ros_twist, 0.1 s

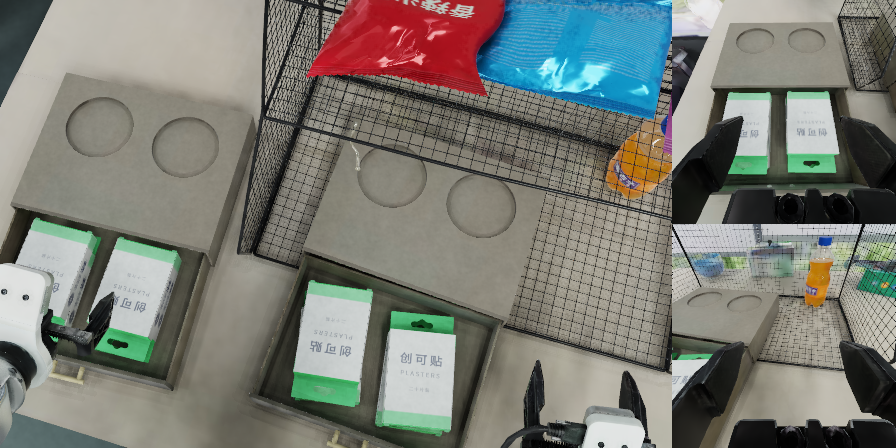R 275 -179 121, 96 13 -25, 13 -99 -2, 81. L 229 336 132, 81 1 -58, 1 -100 0, 81. Camera 73 16 934, 34 9 -94, 26 -97 0

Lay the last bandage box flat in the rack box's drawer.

right_twist: {linear: {x: 0.004, y: -0.045, z: 0.010}, angular: {x: -0.02, y: -0.02, z: -0.02}}
right_gripper: {position: 0.082}
left_twist: {linear: {x: 0.000, y: 0.000, z: 0.000}, angular: {x: 0.00, y: 0.00, z: 0.00}}
left_gripper: {position: 0.082}
